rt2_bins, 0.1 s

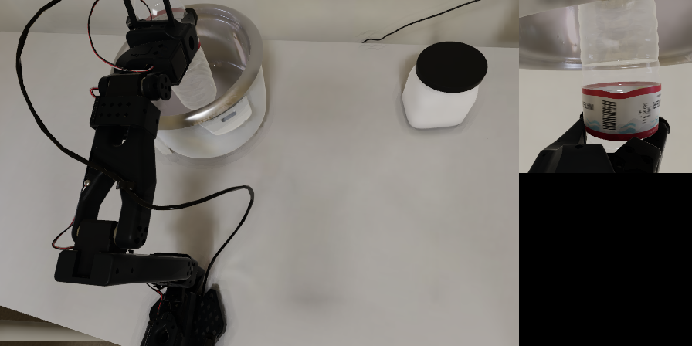R 317 34 229, 96 9 -25, -8 100 4, 63. Camera -8 -183 473, 43 24 -87, 19 -97 -17

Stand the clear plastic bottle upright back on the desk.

0 128 128 128 128 126 128 168
